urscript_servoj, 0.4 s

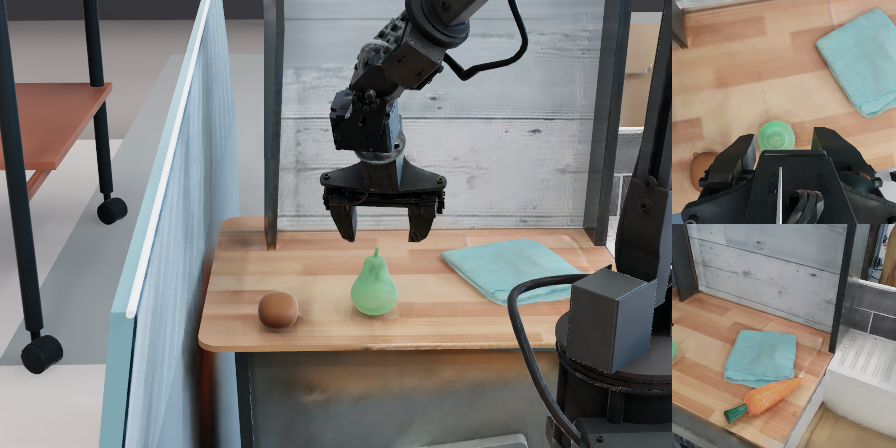R joints 42 -4 44 -38 40 82, 240 137 86, 46 -12 -88, -20 -98 3, 45. Camera -548 205 403, 93 -3 -37, -4 -100 0
servoj([0.7293, -0.0615, 0.7709, -0.6709, 0.6899, 1.4299])
rq_move(0)

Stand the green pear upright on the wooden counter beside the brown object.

servoj([0.7794, -0.0666, 0.7983, -0.7947, 0.6711, 1.5768])
